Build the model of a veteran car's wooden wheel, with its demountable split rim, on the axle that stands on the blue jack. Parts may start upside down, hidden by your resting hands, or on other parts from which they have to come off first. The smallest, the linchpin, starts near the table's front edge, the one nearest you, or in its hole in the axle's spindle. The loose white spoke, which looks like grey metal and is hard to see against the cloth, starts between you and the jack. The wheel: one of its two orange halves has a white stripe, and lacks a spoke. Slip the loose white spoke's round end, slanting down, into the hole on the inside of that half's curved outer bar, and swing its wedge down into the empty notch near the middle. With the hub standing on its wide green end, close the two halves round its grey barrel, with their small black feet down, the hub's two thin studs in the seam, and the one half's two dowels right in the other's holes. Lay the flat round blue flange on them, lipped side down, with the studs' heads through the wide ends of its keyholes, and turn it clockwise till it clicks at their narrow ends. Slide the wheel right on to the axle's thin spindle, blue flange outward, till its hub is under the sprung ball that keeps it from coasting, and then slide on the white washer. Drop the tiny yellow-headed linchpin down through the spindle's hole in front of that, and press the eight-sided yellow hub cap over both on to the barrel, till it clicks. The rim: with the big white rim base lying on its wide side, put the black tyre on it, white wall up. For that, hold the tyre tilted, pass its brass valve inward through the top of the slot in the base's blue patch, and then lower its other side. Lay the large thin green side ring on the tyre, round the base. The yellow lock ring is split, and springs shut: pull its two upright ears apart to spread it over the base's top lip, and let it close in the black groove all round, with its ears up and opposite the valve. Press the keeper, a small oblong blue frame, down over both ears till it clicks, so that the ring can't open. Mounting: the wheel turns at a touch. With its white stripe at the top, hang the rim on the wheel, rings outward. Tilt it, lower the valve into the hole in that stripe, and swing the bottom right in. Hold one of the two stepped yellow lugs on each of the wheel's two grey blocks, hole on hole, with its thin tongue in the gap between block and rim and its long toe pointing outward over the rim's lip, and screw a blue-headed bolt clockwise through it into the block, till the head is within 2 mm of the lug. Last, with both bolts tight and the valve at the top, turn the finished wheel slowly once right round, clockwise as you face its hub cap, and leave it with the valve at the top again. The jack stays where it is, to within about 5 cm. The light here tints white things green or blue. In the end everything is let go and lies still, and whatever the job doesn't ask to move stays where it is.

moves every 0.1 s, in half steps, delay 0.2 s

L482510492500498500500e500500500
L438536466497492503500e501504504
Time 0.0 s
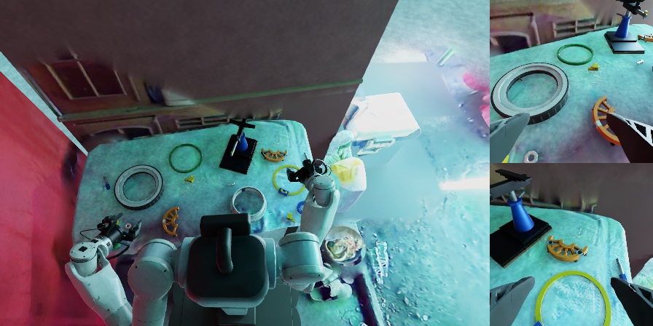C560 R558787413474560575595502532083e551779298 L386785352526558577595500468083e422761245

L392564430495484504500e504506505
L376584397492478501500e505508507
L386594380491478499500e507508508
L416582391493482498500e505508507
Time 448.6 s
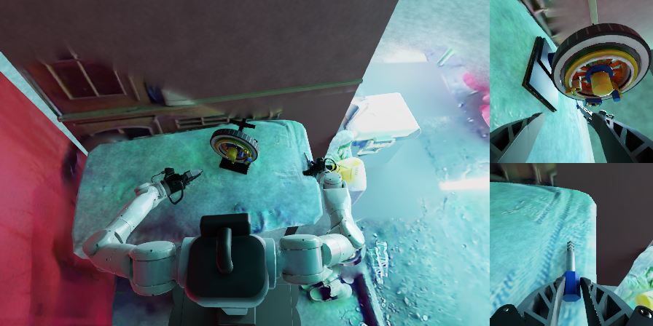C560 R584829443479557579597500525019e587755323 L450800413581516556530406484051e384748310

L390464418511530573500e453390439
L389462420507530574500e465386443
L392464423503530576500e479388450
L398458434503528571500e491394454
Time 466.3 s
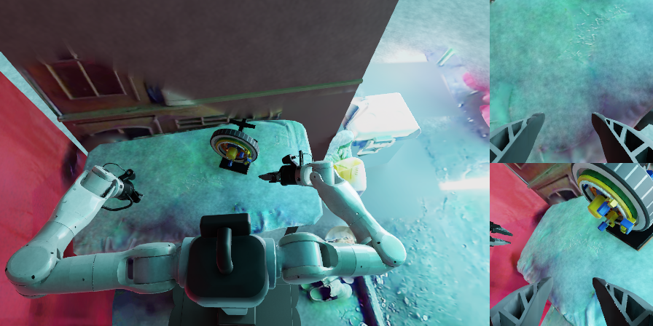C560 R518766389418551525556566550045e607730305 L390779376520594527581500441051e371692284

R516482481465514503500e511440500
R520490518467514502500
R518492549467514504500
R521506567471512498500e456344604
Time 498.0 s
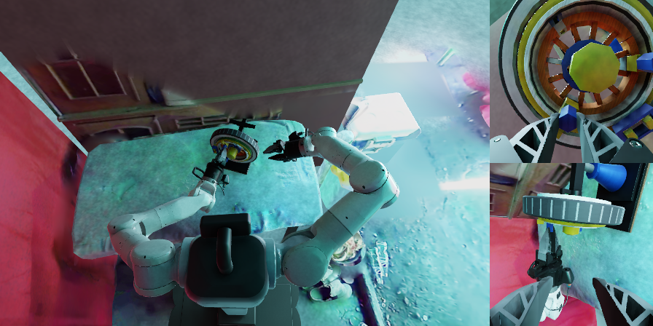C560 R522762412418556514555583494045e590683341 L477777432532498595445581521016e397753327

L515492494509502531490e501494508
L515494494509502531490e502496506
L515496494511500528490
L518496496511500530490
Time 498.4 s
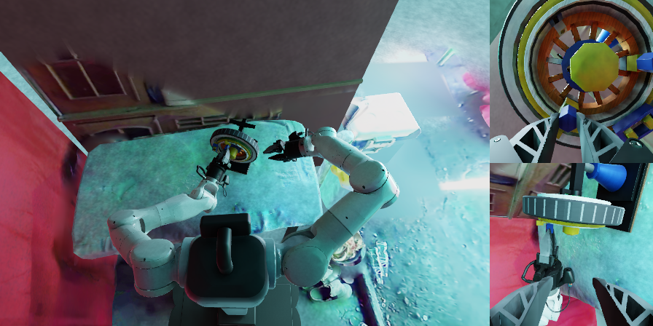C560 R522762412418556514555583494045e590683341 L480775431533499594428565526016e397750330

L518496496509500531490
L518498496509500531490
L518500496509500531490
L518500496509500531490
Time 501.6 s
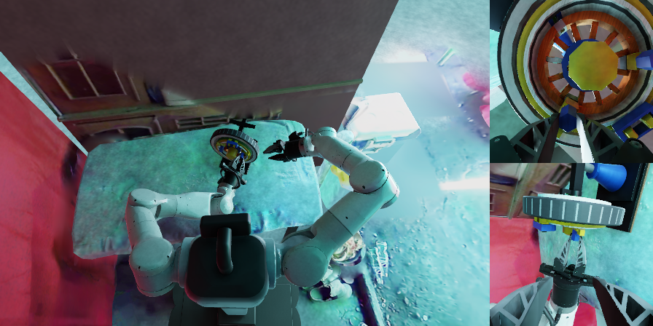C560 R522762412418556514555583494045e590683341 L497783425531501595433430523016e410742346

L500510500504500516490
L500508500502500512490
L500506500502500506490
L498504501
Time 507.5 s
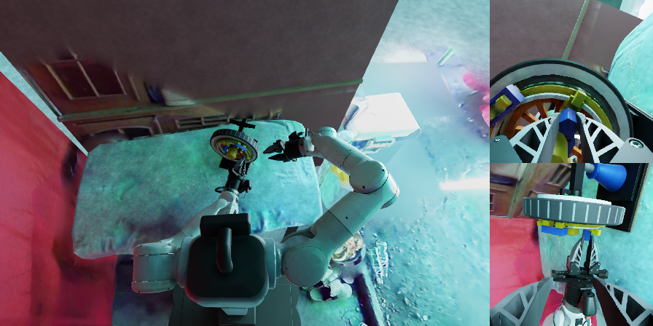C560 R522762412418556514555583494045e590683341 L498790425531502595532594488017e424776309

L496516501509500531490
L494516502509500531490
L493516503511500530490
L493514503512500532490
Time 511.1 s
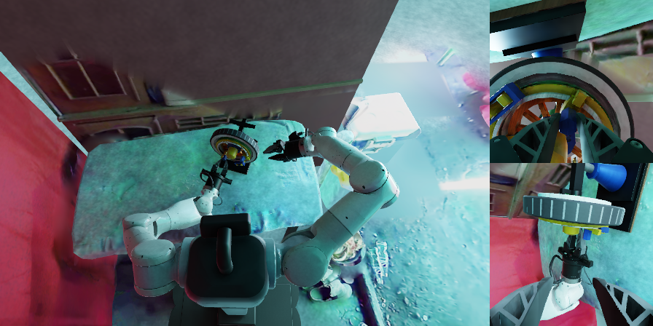C560 R522762412418556514555583494045e590683341 L476801432529498596406479528017e406758329

L493486503511500530490
L494486502511500528490
L494486502509502529490
L494484502509502531490
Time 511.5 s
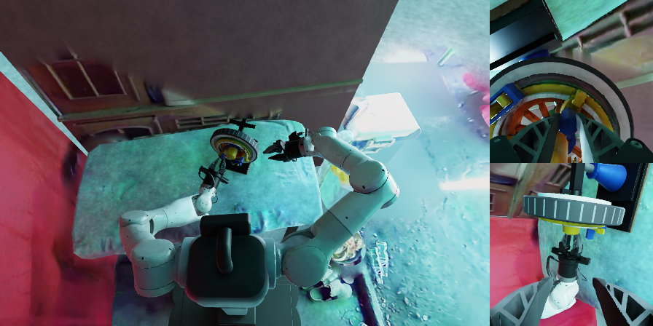C560 R522762412418556514555583494045e590683341 L473798433529498596415454525017e403754331

L496484501511502530490
L500490500506500517490
L502496499
hold
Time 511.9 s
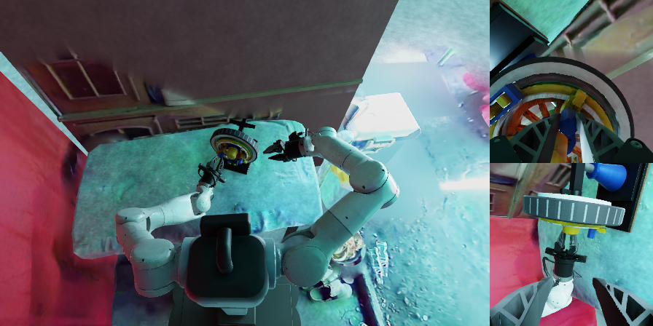C560 R522762412418556514555583494045e590683341 L472796434530498595426437522017e401751332

hold
hold
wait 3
L502498499500502500514
L502498499500502500512
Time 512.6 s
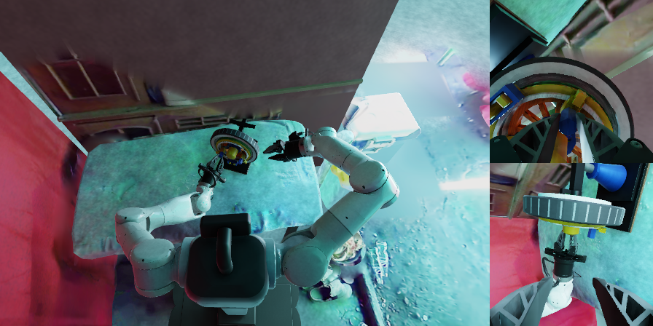C560 R522762412418556514555583494045e590683341 L471796434530498595427435521017e401751332

L503500501500500500508
hold
hold
hold
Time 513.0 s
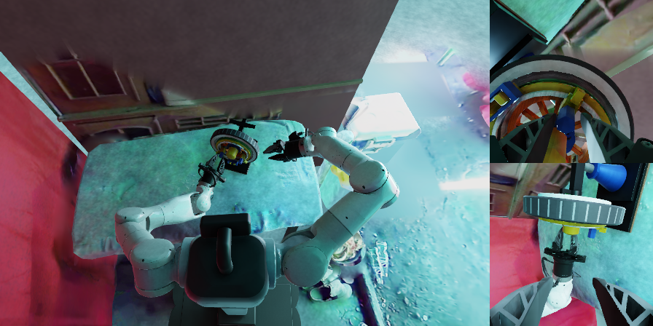C560 R522762412418556514555583494045e590683341 L472795434530498595427435522027e400751332

L495502487
L493502477
L494502483
L495502481
L491500476
L493504475
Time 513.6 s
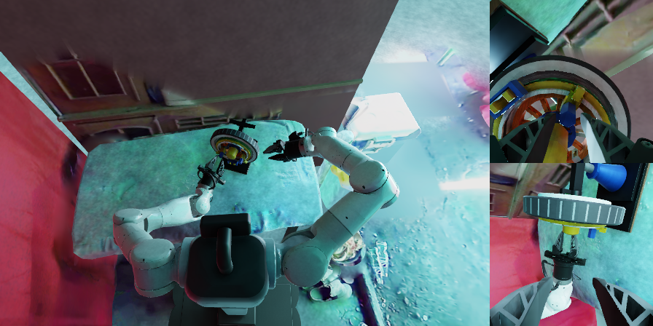C560 R522762412418556514555583494045e590683341 L471795431530498595427436522027e399751331

L495502474
L492502473e487488499
L490504474e487486501
L492498479
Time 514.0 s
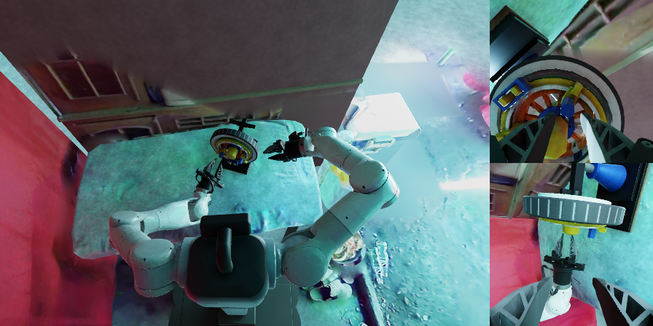C560 R522762412418556514555583494045e590683341 L469795425530498595427435522027e396750329

L493498481
L495498481
L496502482
L496502484500500500518
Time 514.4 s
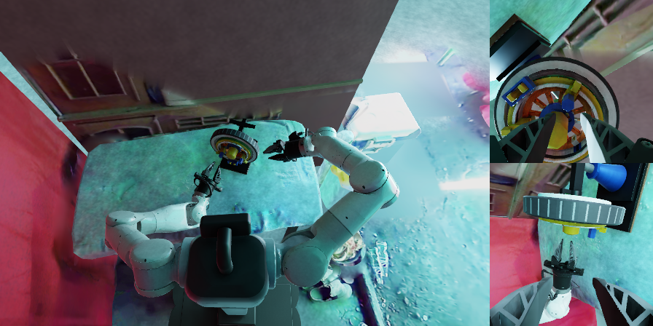C560 R522762412418556514555583494045e590683341 L468795422530498595427435521027e394748328

L495502487500500500518
L495504487500500500509
L495502487e496488506
L495502487e497488508
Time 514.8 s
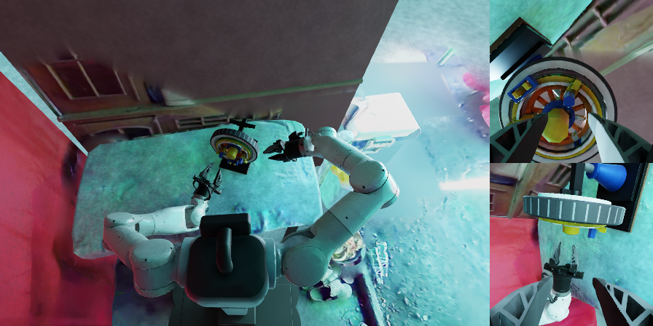C560 R522762412418556514555583494045e590683341 L467795418530497595427435521044e392748327

L497496493
L495498493
L495498493
L497500493
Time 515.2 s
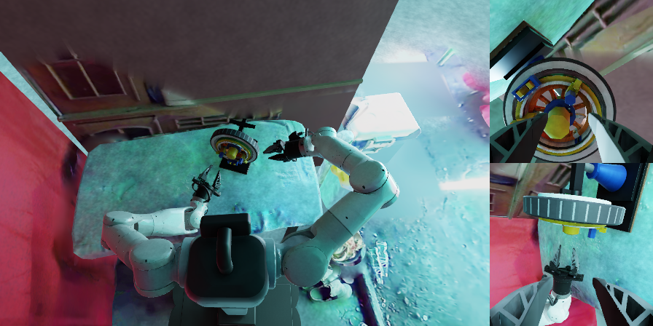C560 R522762412418556514555583494045e590683341 L466796416530498595427435522044e392747327

L497500493
L496502491
L496502491
L496502491e498490507
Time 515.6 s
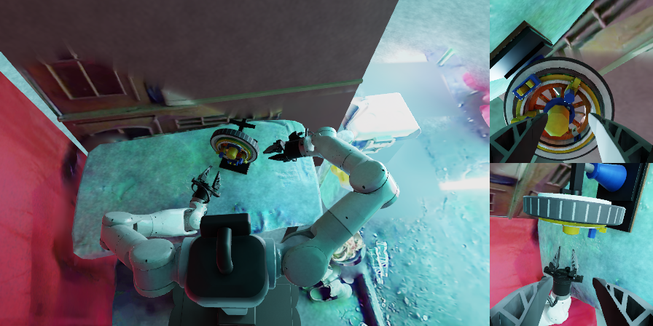C560 R522762412418556514555583494045e590683341 L466795415530497595427436521044e391746327

L495502491e497488508
L498498494
L498498494
L496498495
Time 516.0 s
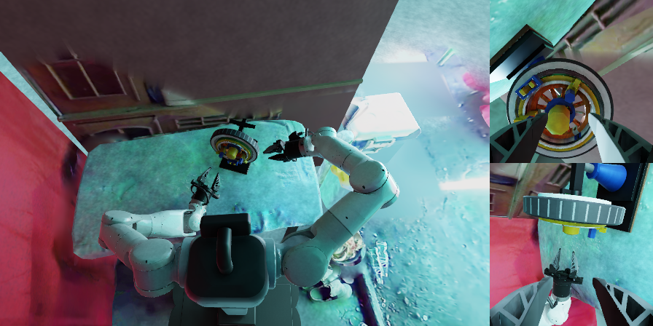C560 R522762412418556514555583494045e590683341 L465796413530498595427435522044e391745327

L497498497
hold
hold
hold
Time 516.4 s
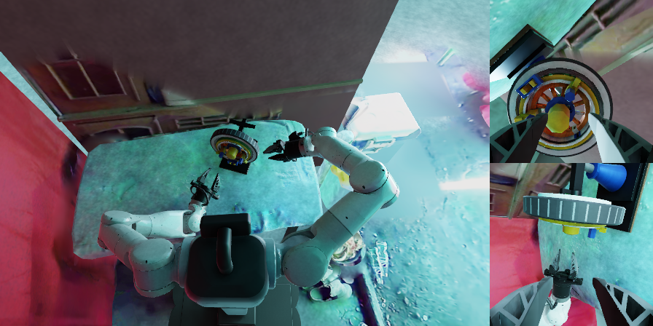C560 R522762412418556514555583494045e590683341 L465796412530498595427436522044e390745327

hold
hold
hold
hold
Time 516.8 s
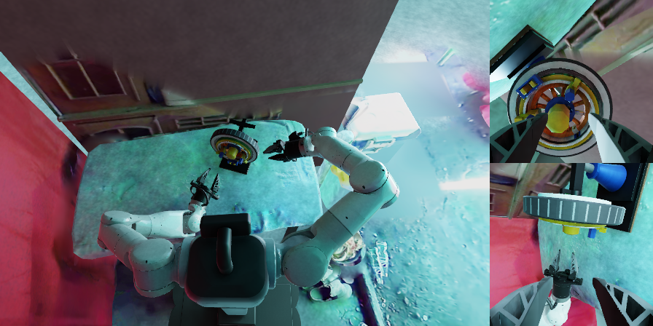C560 R522762412418556514555583494045e590683341 L465796412530498595427435522044e390745327

hold
hold
hold
hold
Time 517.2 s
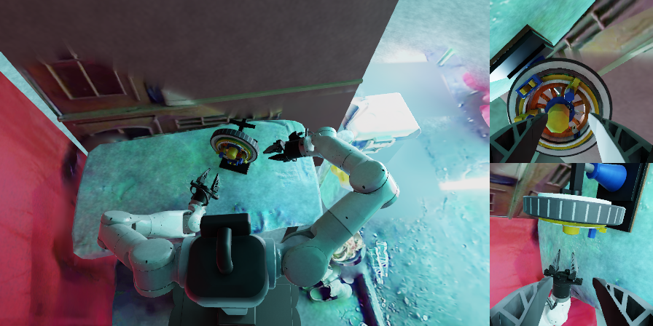C560 R522762412418556514555583494045e590683341 L465796412530498595427435521044e390745327

hold
hold
hold
hold
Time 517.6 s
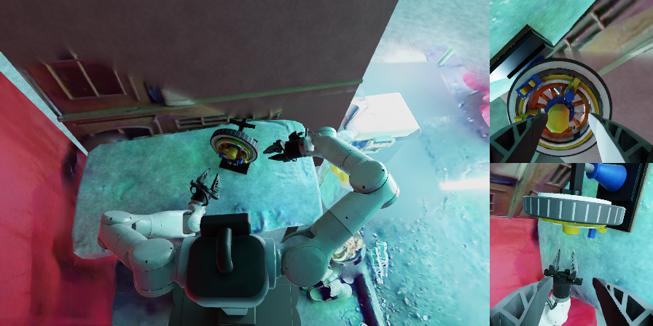C560 R522762412418556514555583494045e590683341 L465796412530498595427435521044e390745327

done
